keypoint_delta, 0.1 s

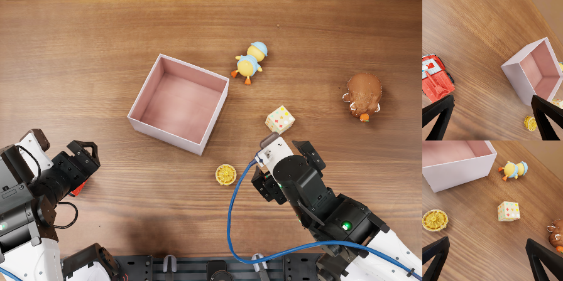R 147 723 198, -16 69 70, 80 -33 51, 89. L -264 705 188, 10 75 65, 75 -49 45, 92. Camera 884, 1 95 31, 100 -1 0

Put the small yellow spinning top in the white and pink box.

R476483513516521471489518489 L483476513477527490496509465
